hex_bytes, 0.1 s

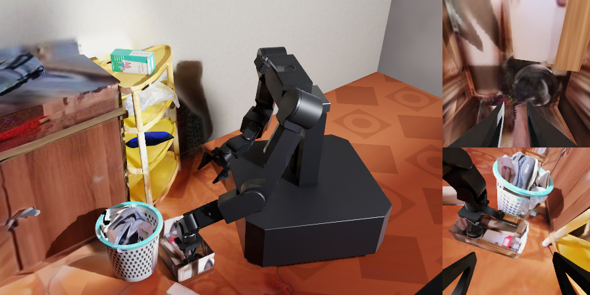R -58 1223 1589, -71 49 -51, -68 -25 69, 90. L -132 1470 1371, 0 100 0, 86 0 52, 26. Base. Camera 1538, 0 56 83, 100 0 0

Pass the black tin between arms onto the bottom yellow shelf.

80080080080080080014C80A7D883D82D825802BC1800800800
